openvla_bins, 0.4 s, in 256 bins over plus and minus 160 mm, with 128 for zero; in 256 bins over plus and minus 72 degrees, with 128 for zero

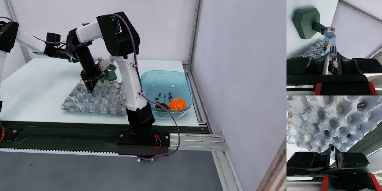R -242 -28 914, 20 74 64, 46 51 -73, 12. L -321 -212 1097, 95 9 31, 16 -96 -23, 24. Camera 565, 0 -84 -55

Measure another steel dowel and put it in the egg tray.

128 128 128 128 128 128 0 128 128 128 128 128 128 0
